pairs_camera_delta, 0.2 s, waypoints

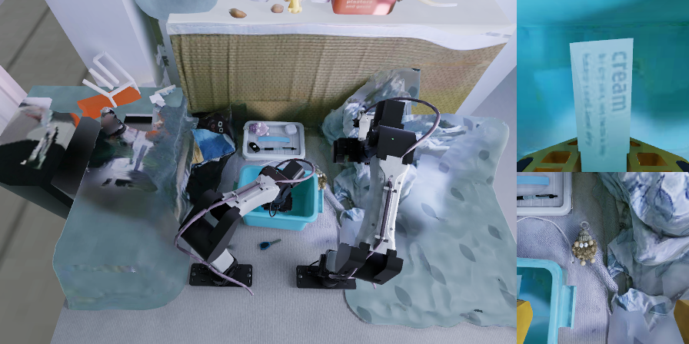R 275 -50 812, 1 2 100, 100 3 -1, 94. L 61 116 1000, 5 35 94, 99 8 -8, 20. Camera 994, 0 -51 -86

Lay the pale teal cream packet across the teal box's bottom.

R: position x=+0 y=+0 z=+0 | L: position x=-2 y=+14 z=+16 rotation rx=-1.5 ry=-1.2 rz=+0.8 grip=-4
